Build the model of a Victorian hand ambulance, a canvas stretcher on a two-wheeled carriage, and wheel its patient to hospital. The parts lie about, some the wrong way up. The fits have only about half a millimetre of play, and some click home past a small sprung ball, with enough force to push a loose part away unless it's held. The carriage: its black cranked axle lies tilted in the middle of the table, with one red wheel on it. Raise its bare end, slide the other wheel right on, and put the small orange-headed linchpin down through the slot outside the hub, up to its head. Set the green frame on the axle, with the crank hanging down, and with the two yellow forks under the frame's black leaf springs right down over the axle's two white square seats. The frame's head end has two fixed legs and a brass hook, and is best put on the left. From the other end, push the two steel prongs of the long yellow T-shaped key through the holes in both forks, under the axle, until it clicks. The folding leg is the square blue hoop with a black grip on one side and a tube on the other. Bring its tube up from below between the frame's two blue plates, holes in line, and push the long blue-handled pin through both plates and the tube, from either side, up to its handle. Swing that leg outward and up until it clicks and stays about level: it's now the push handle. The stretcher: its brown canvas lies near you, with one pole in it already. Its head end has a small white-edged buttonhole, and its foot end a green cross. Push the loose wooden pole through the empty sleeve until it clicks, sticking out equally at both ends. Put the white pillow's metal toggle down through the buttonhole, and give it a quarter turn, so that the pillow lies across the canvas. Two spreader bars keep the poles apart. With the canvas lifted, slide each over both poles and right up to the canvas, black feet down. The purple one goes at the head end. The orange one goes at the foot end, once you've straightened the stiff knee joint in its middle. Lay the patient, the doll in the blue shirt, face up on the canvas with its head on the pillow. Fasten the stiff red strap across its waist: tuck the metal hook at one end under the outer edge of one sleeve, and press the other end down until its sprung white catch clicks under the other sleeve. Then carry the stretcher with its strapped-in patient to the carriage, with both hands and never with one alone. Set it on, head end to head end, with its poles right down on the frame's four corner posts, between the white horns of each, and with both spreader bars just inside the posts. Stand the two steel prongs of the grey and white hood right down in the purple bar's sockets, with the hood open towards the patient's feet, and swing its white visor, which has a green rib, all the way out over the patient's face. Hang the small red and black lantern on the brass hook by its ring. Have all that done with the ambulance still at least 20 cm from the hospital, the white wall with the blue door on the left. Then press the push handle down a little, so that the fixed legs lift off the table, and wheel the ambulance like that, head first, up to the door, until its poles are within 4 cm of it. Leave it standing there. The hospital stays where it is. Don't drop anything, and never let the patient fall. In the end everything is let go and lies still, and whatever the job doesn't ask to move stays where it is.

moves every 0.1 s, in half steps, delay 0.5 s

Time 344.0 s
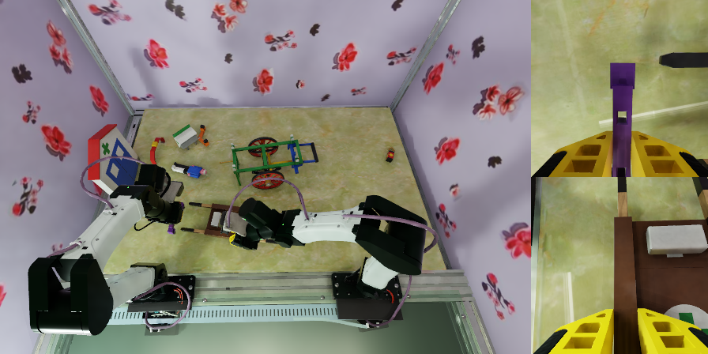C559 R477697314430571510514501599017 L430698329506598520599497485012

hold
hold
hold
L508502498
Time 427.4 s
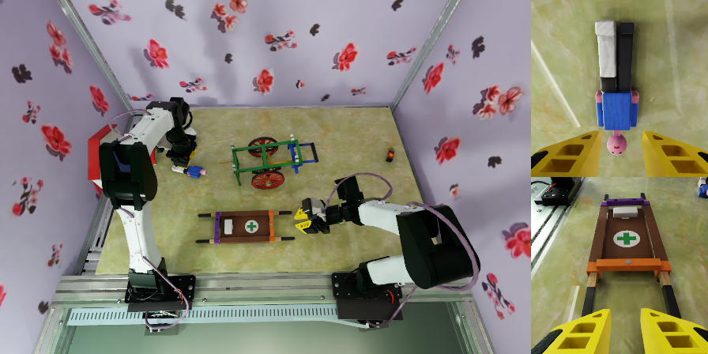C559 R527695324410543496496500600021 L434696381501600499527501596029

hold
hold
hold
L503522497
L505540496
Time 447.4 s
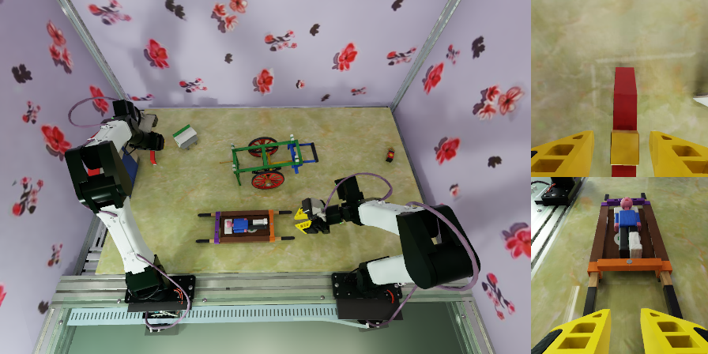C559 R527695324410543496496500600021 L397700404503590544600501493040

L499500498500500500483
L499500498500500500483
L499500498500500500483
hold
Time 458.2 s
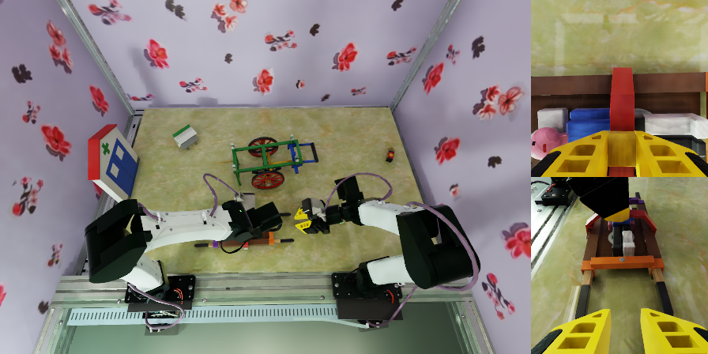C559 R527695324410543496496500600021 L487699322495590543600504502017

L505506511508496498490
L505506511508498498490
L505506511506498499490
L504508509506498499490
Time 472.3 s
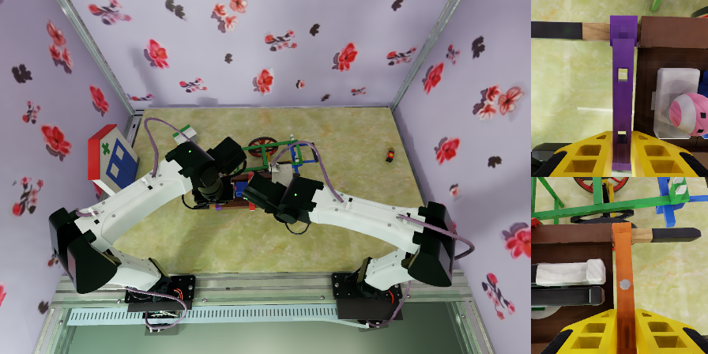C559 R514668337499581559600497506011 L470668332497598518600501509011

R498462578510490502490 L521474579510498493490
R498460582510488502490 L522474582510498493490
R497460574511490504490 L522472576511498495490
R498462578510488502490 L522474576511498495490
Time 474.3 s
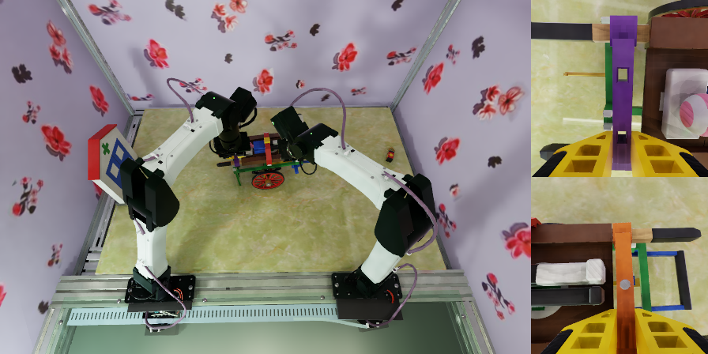C559 R525667376501581558599492510011 L480670369502599517599496513012

R484478512509494505490 L509490520511500495490
R484478512509494505490 L509490520511500495490
R485478511510494507490 L509488520509500496490
R487480510507496506490 L508488516508500498490
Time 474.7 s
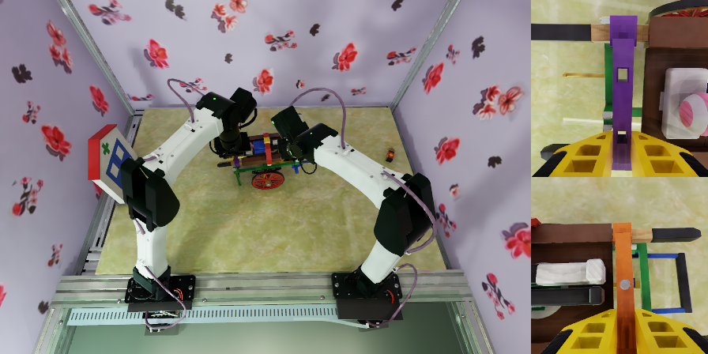C559 R525668376501581558599491511011 L480670369502599517599496513012

R490482507507498506490 L505488511506500499490
R493486503504500505490 L503490507
R495486503 L503492505
R495488503 L502494504
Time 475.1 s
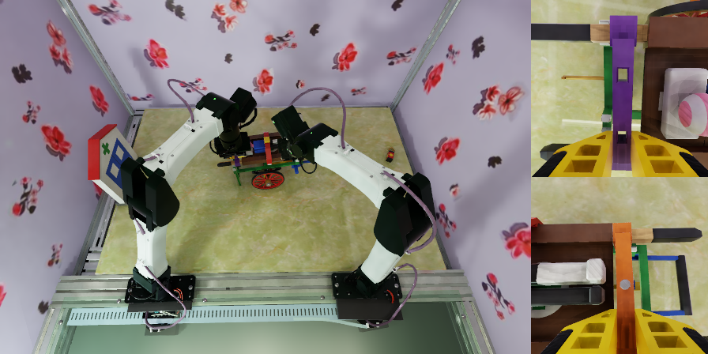C559 R525667377500580559599491512011 L481670370503598519599495513012

R496488502 L502494504
R496490500 L503496503
R497490499 L503498501
R497492499
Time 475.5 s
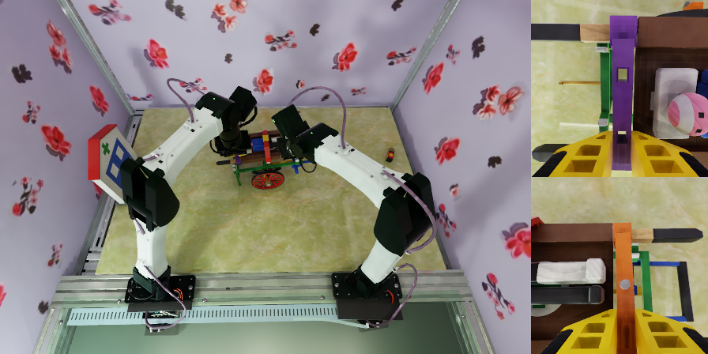C559 R525667378499580561599492513011 L481670371503598520599494513012

R499494498
R499494498
R499496498
R499496498
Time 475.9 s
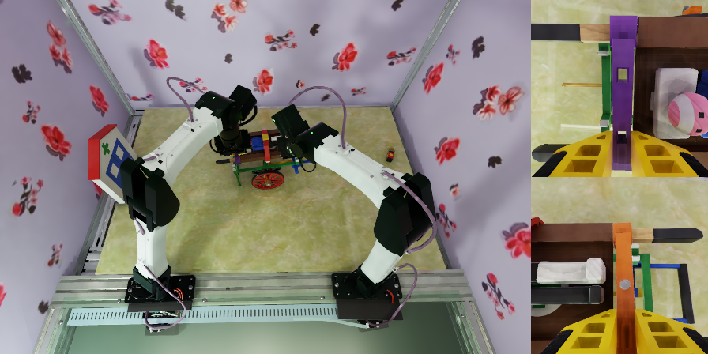C559 R524666378498579561599492513011 L481669371503598521599495513012

R501498497
hold
hold
hold
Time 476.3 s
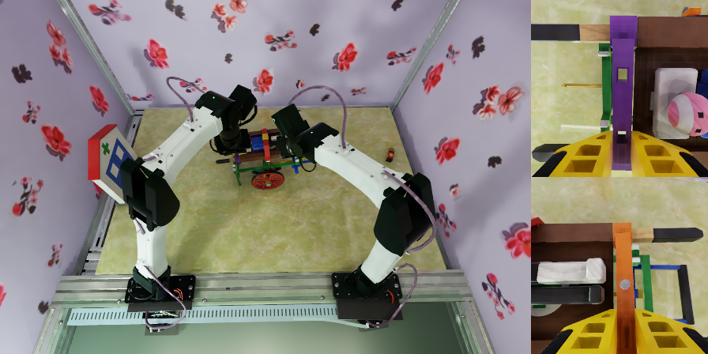C559 R524666379498579562599493513011 L481669372503598521599495513012

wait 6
R500506496 L501508497
R499514494 L501516497
R499520494 L500522496
R500526491 L499524494
R498526492 L497516495
R496522495 L497510495503498497490
R495518498 L497506497
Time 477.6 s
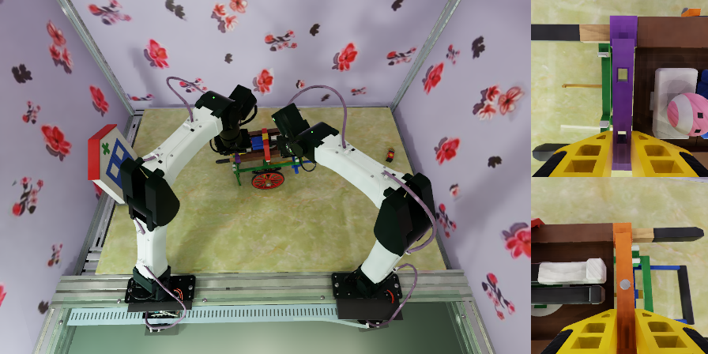C559 R524666379498579562599493512011 L481670372503598521599495513012

R495518498 L496504495505498497490
R492510502505498502490 L495494498506498499490
R492504502505496502490 L493486499506498499490
R491500504508496503490 L491482500507498501490
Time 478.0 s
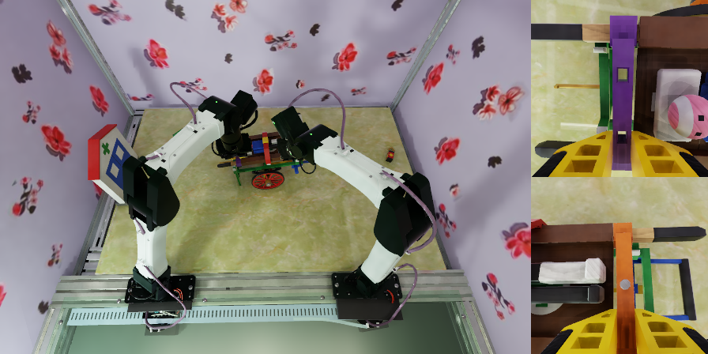C559 R525669377499580560599492512011 L481674371503598519599495512012

R491500504508496503490 L491482500507498501490
R490498502506498504490 L491482500507498501490
R491498504506498504490 L491482500507496501490
R490498502505498502490 L491482500507498501490
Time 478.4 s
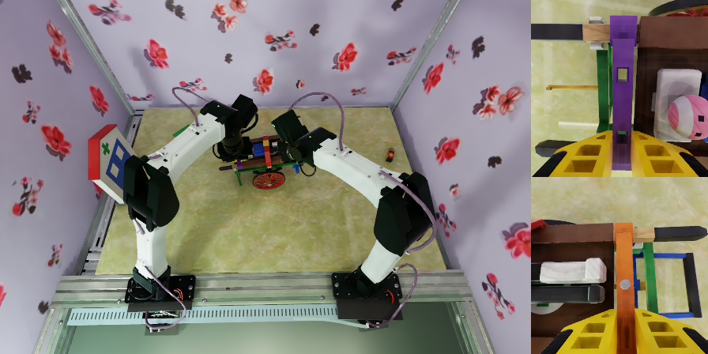C559 R525671377500581559599491512011 L482677371504598518599494512011

R493498503 L493482499506498499490
R496500502 L496486500
L500492500
hold
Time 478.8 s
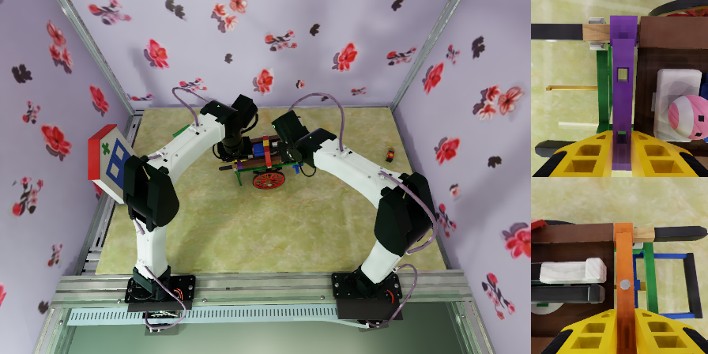C559 R525671377499580560599492512011 L482677371504598519599494512011

hold
hold
hold
hold
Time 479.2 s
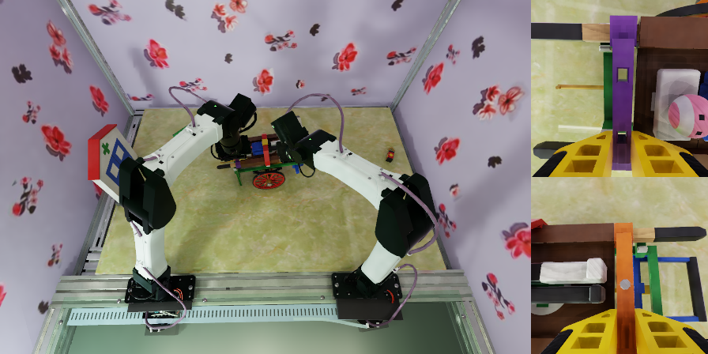C559 R524671377498579562599493512011 L481675371504598522599493513011

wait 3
R503504501 L504500498
R503504501 L505500497
R503504503 L508498498
R503506503 L508498498
R503508503 L508502498
R505512502 L510506498
R505516502 L508510498
R505518502 L511514499
R503514503 L511510499
R503508503 L509508500
R504506505 L509504500
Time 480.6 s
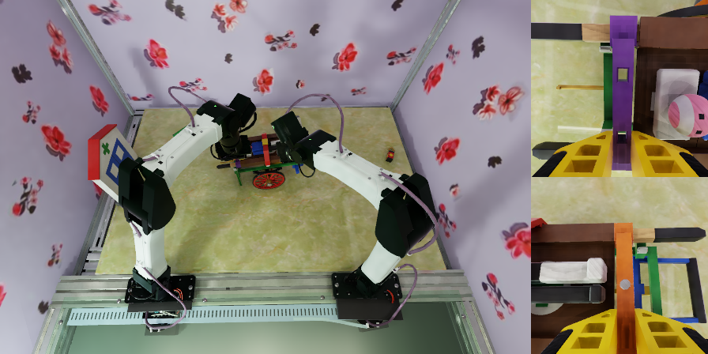C559 R524671377498578562599492513011 L481675371504598522599493513011

R503506503 L509504500
R503506503 L509506500
R504506505 L509506500
R503506503 L509504500
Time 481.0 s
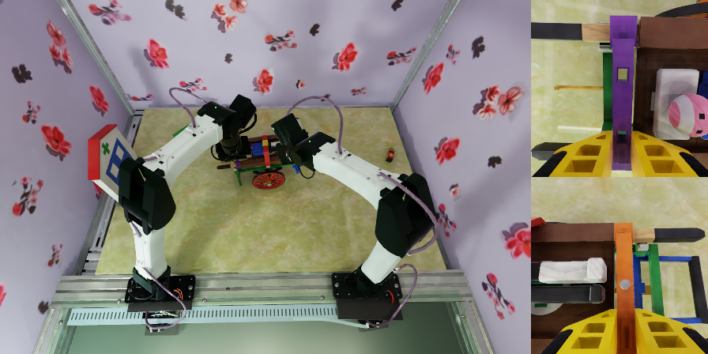C559 R524672377498578562599492513011 L481676371503598522599494513011

R503506503 L508504498
R503506501 L504506498
R501506502 L504506498
R501504502 L502506499
L502506499
L502506499
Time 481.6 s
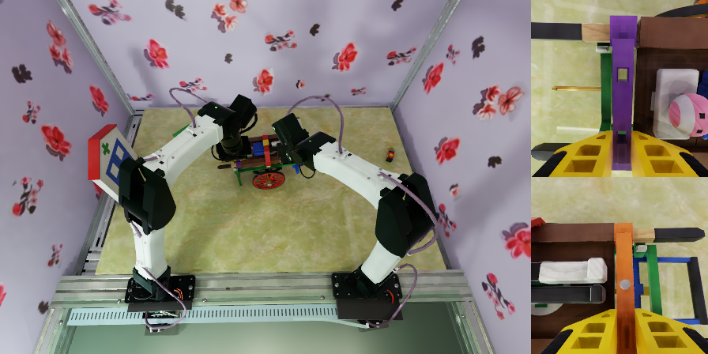C559 R525672378499578562599492512011 L481676371504597522599493513012

L499506498
L499506498
L499506498
L499504498
L499504498
L499506498
R498506501 L499510498
R498510501 L499514498
R498514501 L501516497
R498514501 L501516497498502501490
R496512502 L502516499
R496512502 L500514500
R496510502 L500510500
R496506502 L500508500
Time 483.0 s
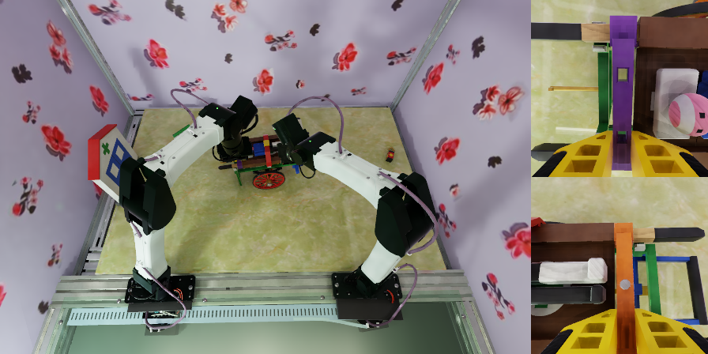C559 R525673378499579562599492512011 L482677371504597522599493513012

R498506501 L500506500
R498506501 L500506500
R498506501 L500506500
R498506501 L500506500
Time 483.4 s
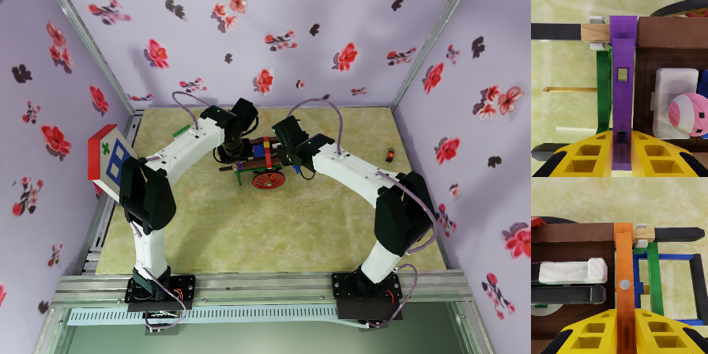C559 R525675378499579562599492513011 L482679371504597522599493513012

R498506501 L500506500
R497506499 L499506498
R497506499 L499506498
R497506499 L499506498
R497504499 L499504498
R497504499 L499506498
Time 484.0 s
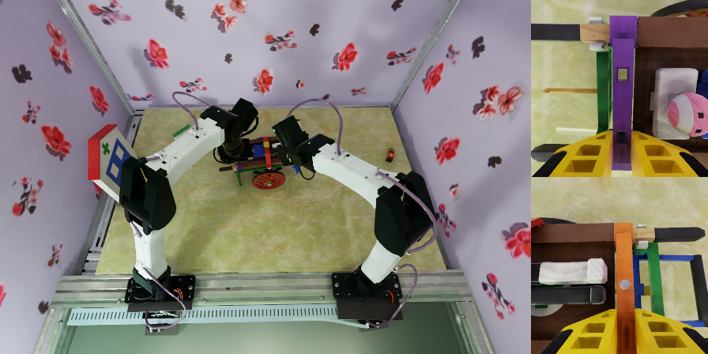C559 R525675378499578562599492513011 L482679371504597522599493513012

R497504499 L499504498
R499504498500500500514 L499504498498502501514
R499504498500500500511 L499504498498502501511
R499504498500500500509 L499504498498502501509
R507502497 L491504491495500504500
R509500496 L492502493
R509500496 L492502493
R508502494 L492502493
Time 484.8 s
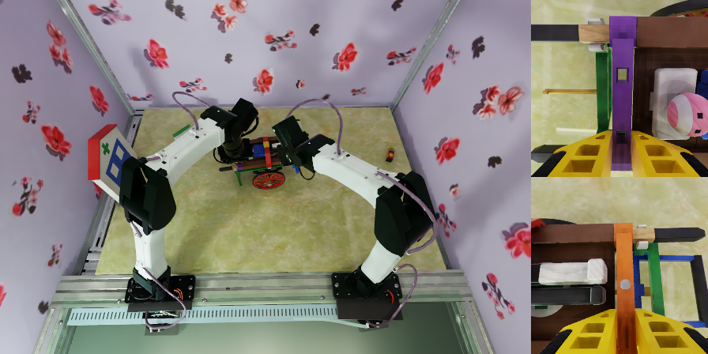C559 R523675378497578563599493513022 L483679372505597524599492512022

R508502494 L492502493
R506502495 L492500493
R506502495 L492498493
R506502495 L493498494
R507500497 L496498495
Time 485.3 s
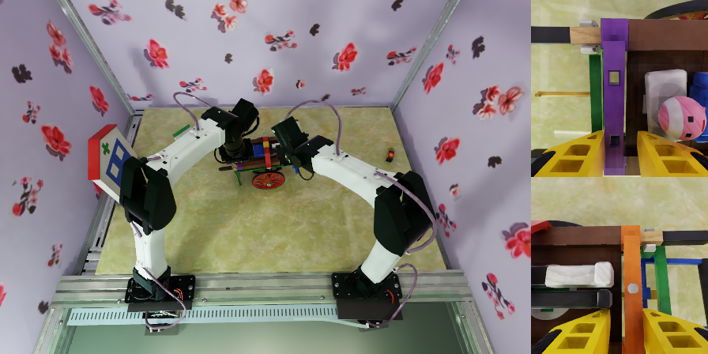C559 R523675378497578563599494513022 L483679372505597524599492512022

R507500497 L497498497
R507500497 L497498497
R507500497 L497498499
R505500497 L497498499
R505500497
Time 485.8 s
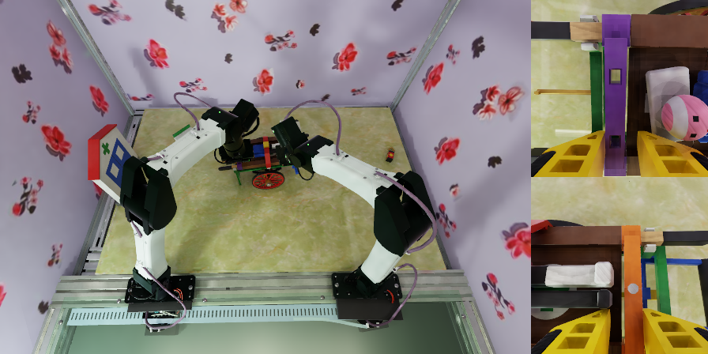C559 R523675378497578563599494513022 L483680371505597523599492512022

R505500497
R505500497
R504498498
R504498500
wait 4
R504496500 L497498497
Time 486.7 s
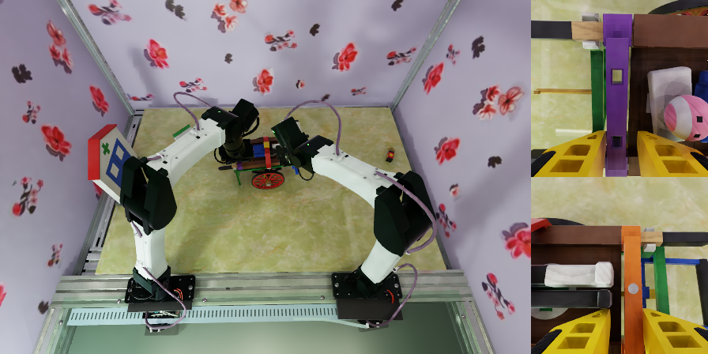C559 R524676378498578562599493513022 L483679371505597523599492512022

R508494498 L492498497
R507486492 L492488493
R506480484 L493478490
R505466473 L491460486
R506454466 L492444484
R500440462 L494430483
R493428461506498508500 L496422482
R490430483511500510500 L498436490506500495500
R487438501515502513500 L500454496506500495500
R484450514515504513500 L501470497506500495500
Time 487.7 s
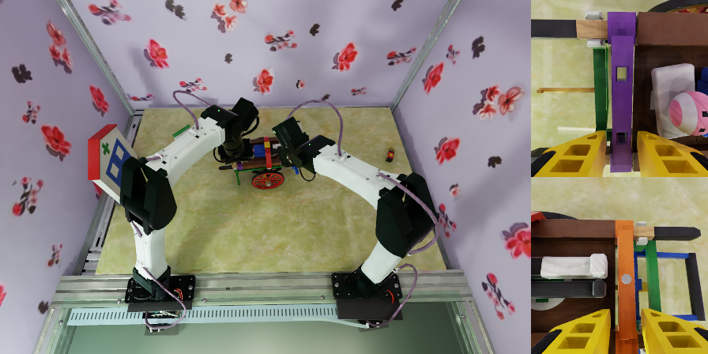C559 R527675374501580559599490513022 L482677370503598521599494512022

R483458516515502513500 L503470503508500494500
R481458520516502515500 L505470506510500493500
R479458521518502516500 L506470508512500492500
R479460521517502514500 L506472508510500493500
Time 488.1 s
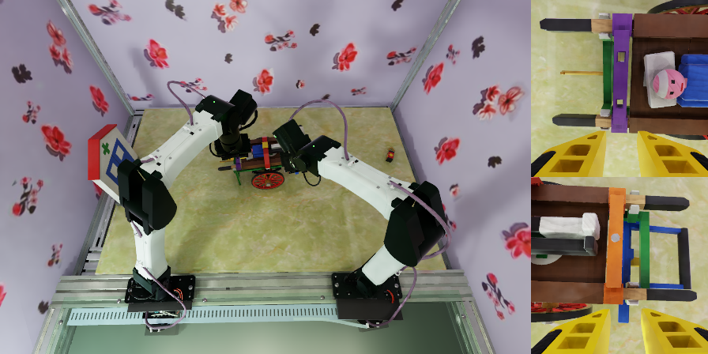C559 R528671368502583556598488515022 L480670368502598519599496512022

R482464519515502513500 L506474508510500493500
R484474518511500510500 L505478506509500496500
R491486513508500507500 L504486505507500497500
R496496506 L504494505
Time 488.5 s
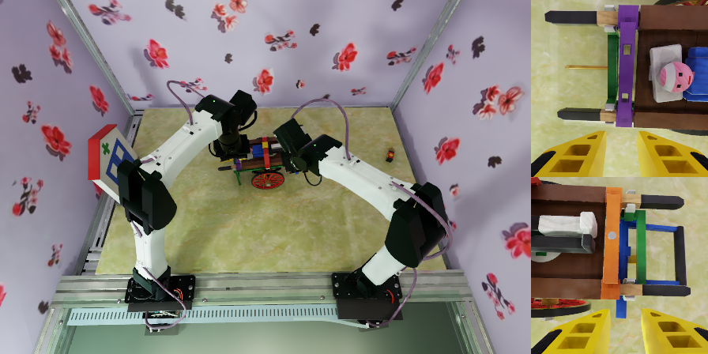C559 R528670367502583556598488515022 L480670367502598518599496512022

L504500505
R502504499 L503504503
R504506498 L503506501
R504508498 L502506499
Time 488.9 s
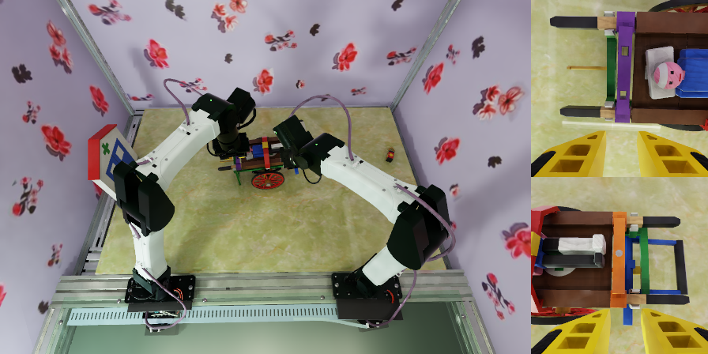C559 R526666369498579561599492513022 L480667367503598521599494512022

R503508497 L499506498
R501508497 L497506499
R501508497 L497506497
R501508497 L497506497
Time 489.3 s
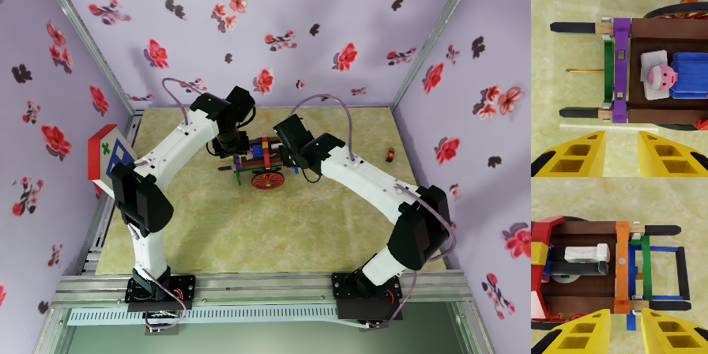C559 R525665370497578562599493513022 L481666368505597522599493511022

R501508497 L497506497
R501508497 L497504499
R501508497
R500506496
R500506496
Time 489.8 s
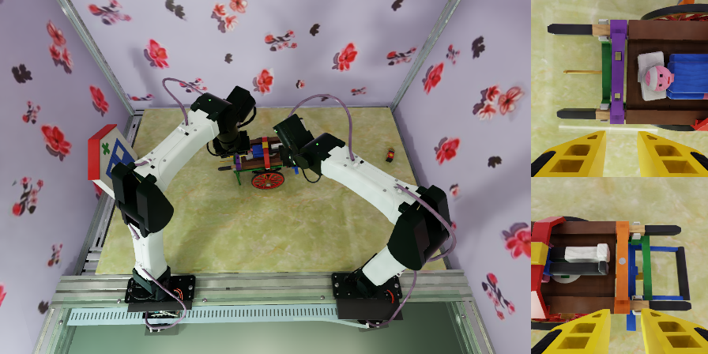C559 R525665370497578562599493513022 L481666368505597523599492511022

R501504497
hold
hold
hold
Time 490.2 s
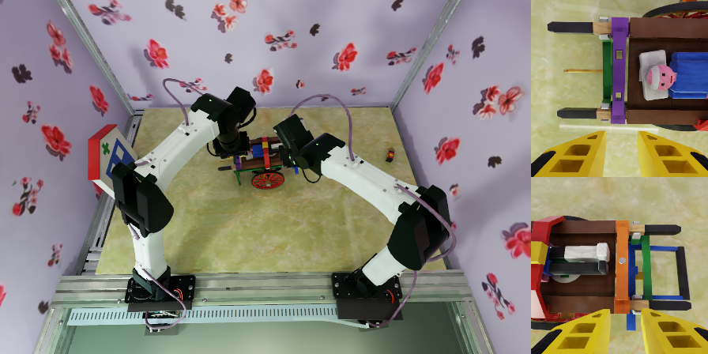C559 R525665370497578562599493513022 L481667368505597522599493511022

R501496502501490502500 L475498518503490503540
R503492505503480505500 L451496536508482507540
R503488507505478506500 L446494540508480507540
R504478514509472509500 L432490553514474511533
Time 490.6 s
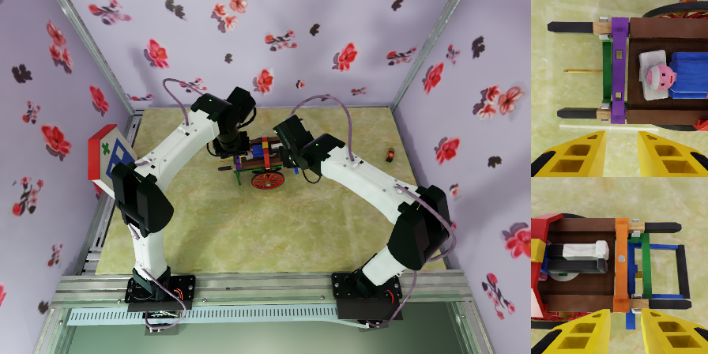C559 R525665370497579562599493513022 L481667368505597522599493511022

R499472516511468510500 L427486560517472512523
R494474516510464513500 L425484566519470513508
R492472517510462513500 L422486574520468515500
R491472515512460512500 L420490579522466514500
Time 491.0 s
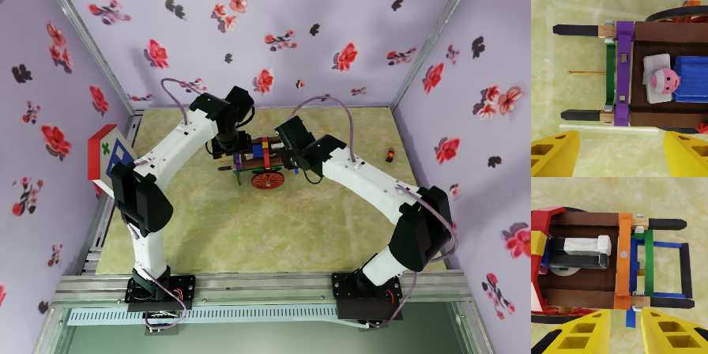C559 R526666369493579560598494519022 L477667370503597523599493515070

R491472515512460512500 L423498577520466515500
R491474513512458512500 L424518579518466516500
R487472515513458514500 L426534583519464518500
R485474511513458514500 L429538581519464518500
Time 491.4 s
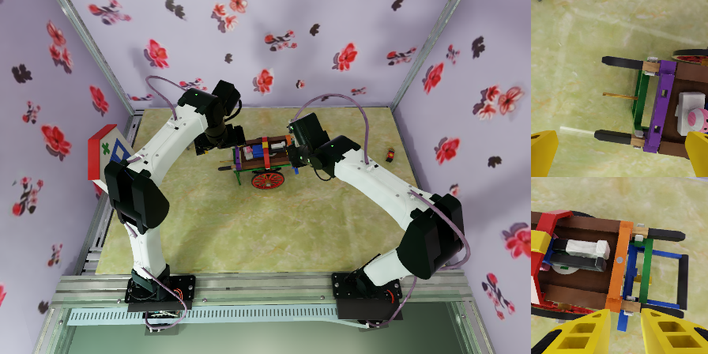C559 R528664371482577561595498531022 L467665376496596528596497527093

R484474509513456514500 L429548579519464518500
R484474508514456516500 L430560577517464518500
R484474508514458516500 L432568571517464518500
R482478508514456516500 L432576571515464517500
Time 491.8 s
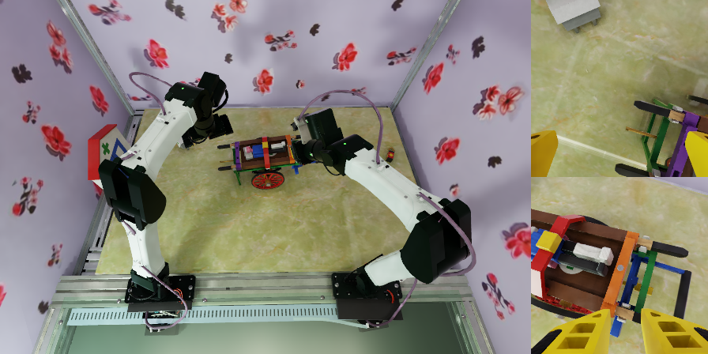C559 R530662373467574559588501548022 L455664386485592535591498542093

R479482507513456514500 L432576571516466517500
R480486509513456514500 L431572569516466517500
R479492512512452516500 L433578564514470516500
R478494515512450516500 L439580559511476515500
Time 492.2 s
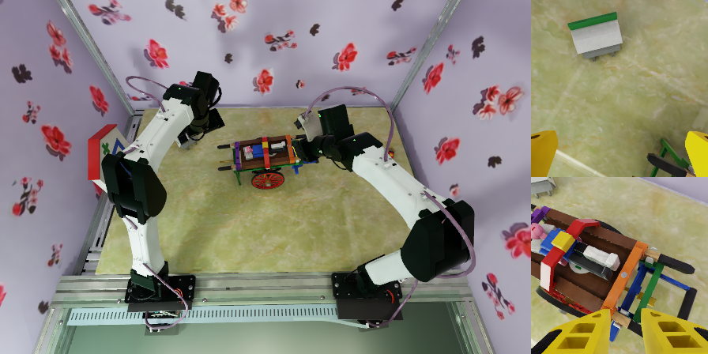C559 R530661374455571555580504560022 L447669394476589539584499554093

R478492515511458515500 L454568543508482512500
R476482515514458516500 L459566536505488511500
R475476514514458516500 L466562531504492509500
R481478515511460515500 L465562529503492507500
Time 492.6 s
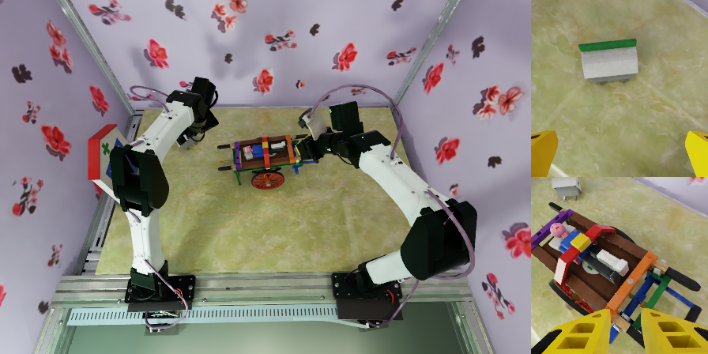C559 R530660374441565547566506575022 L438679403466585541576499565093

R484486509508468512500 L469558523500494509500
R486492502504462514500 L474548516500494509500
R487496501505456515500 L481538511498496510500
R489498505504448518500 L482532508498496510500
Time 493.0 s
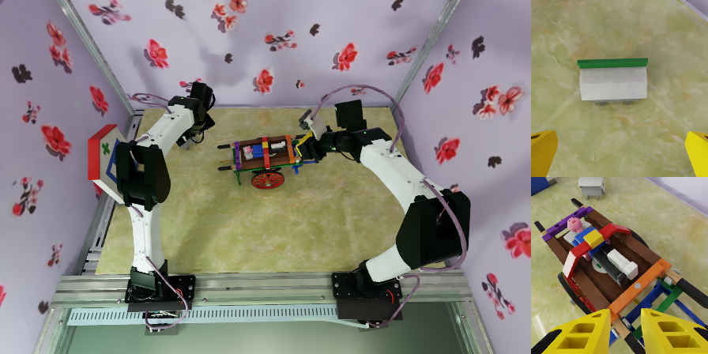C559 R528659376430560539552506585022 L434685407463583542573498568093

R489504501504444518500 L482530508497496508500
R485508491502446519500 L484530508497496508500
R484510485501450517500 L483530506497496508500
R485514481499454518500 L483528506497498508500
